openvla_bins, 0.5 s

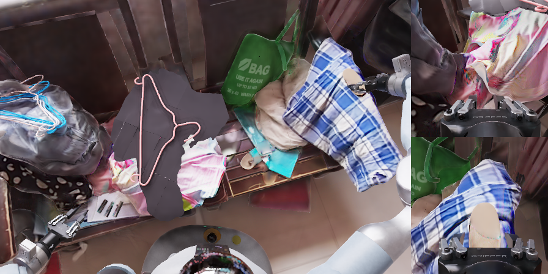R 558 -199 1164, -20 -19 96, 92 -38 12, 72. L -423 250 1086, 38 -49 79, 88 45 -14, 30. Camera 1319, 0 -30 -95

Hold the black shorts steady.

122 127 114 126 128 126 179 143 104 91 129 132 140 74
